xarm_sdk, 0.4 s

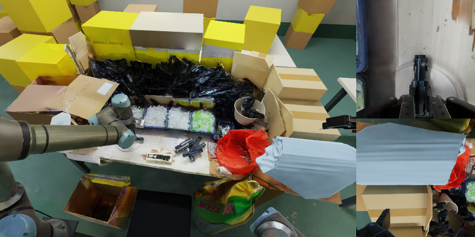R 375 -533 429, 49 2 -87, 1 100 2, 88. L 521 267 24, 0 1 -100, -100 0 0, 18. Camera 0 -55 864, 64 7 -77, 10 -99 0
right.set_servo_cartesian([375.0, -532.9, 429.2, 178.5, 29.0, 178.8])
right.set_gripper_position(850)
left.set_servo_cartesian([520.8, 266.5, 24.2, -180.0, 0.6, -90.0])
left.set_gripper_position(171)

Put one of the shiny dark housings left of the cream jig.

left.set_servo_cartesian([520.2, 267.8, 19.1, -180.0, 0.6, -90.0])
left.set_gripper_position(297)
